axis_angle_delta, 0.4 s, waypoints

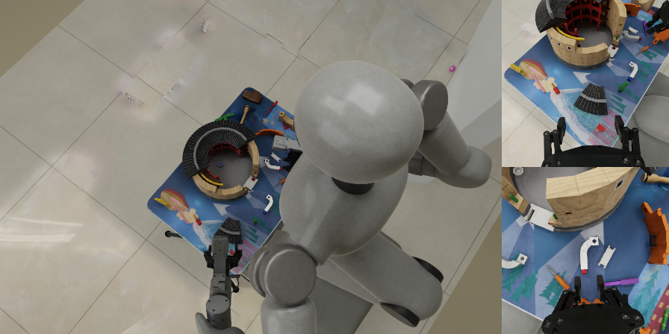R 197 -139 61, 43 26 -86, 52 -85 0, 23. L 163 234 188, 46 -54 -71, -76 -65 0, 70. Camera 14 285 1431, 19 -23 -95, -78 -63 0

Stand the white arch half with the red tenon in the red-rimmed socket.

right position: 2.2 1.8 -4.3; rotation: 0.10 0.10 -0.99 0.5; gripper: 2.2
left position: 0.0 0.0 0.0
